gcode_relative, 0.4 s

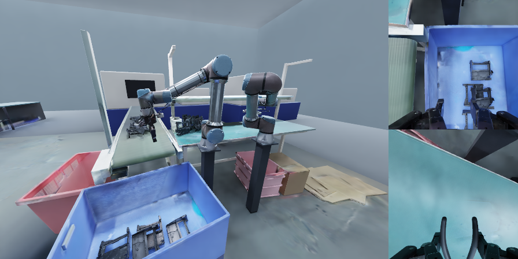R 296 -304 109, 20 10 -98, -43 90 1, 57. L -88 698 158, 1 -9 -100, -98 -18 0, 44. Camera -900 611 473, 93 -22 -30, -23 -97 0

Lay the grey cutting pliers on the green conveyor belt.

T1 G91 G1 X4.8 Y92.3 Z74.2 A0.0 B0.2 C15.0 S16.7
T2 G91 G1 X68.9 Y-61.1 Z68.8 A-4.7 B-1.0 C-0.9 S44.2
